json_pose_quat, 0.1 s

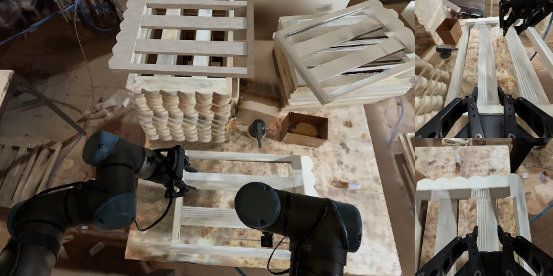R 260 50 128, 0 -29 -96, -100 0 0, 50. L 363 273 129, 0 -58 -81, -100 0 0, 50. Camera 194 203 829, 40 4 -91, 5 -100 -2
{"right": {"position": [0.260, 0.050, 0.128], "rotation": [0.104, 0.698, -0.700, 0.105], "gripper": 0.050}, "left": {"position": [0.363, 0.273, 0.129], "rotation": [0.216, 0.672, -0.674, 0.218], "gripper": 0.050}}

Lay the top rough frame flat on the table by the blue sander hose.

{"right": {"position": [0.255, 0.062, 0.117], "rotation": [0.105, 0.694, -0.704, 0.105], "gripper": 0.011}, "left": {"position": [0.362, 0.283, 0.117], "rotation": [0.218, 0.667, -0.679, 0.217], "gripper": 0.010}}
